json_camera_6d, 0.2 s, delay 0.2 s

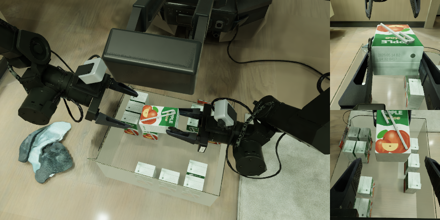R -84 -3 578, 90 36 26, -19 84 -51, 80. L 20 28 590, -98 -18 5, 18 -85 49, 50. Camera 768, 0 -52 -86
{"right": {"position": [-0.084, -0.003, 0.578], "rotation": [0.403, -0.408, -0.819, -0.188, 0.839, -0.511], "gripper": 0.080}, "left": {"position": [0.020, 0.028, 0.590], "rotation": [0.046, -0.494, -0.868, 0.182, -0.851, 0.493], "gripper": 0.050}}

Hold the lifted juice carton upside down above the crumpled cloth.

{"right": {"position": [-0.079, 0.000, 0.580], "rotation": [0.404, -0.411, -0.817, -0.188, 0.837, -0.514], "gripper": 0.080}, "left": {"position": [0.020, 0.027, 0.589], "rotation": [0.048, -0.494, -0.868, 0.182, -0.850, 0.494], "gripper": 0.036}}
